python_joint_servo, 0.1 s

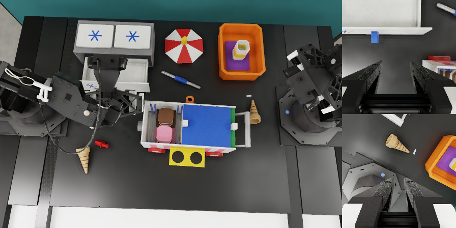R joints 1 -42 35 -1 89 -29, 0 -296 232, 0 17 -98, 86 50 9, 17. L joints -18 -3 25 28 80 -116, -3 158 150, 49 0 -87, -1 -100 -1, 41. Camera -219 13 791, 26 0 -97, 3 -100 1
right.servo_j([0.019, -0.736, 0.605, -0.010, 1.548, -0.509])
right.gripper.move(0.017)
left.servo_j([-0.321, -0.044, 0.432, 0.489, 1.391, -2.019])
left.gripper.move(0.041)

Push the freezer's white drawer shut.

left.servo_j([-0.362, -0.075, 0.564, 0.568, 1.356, -2.114])
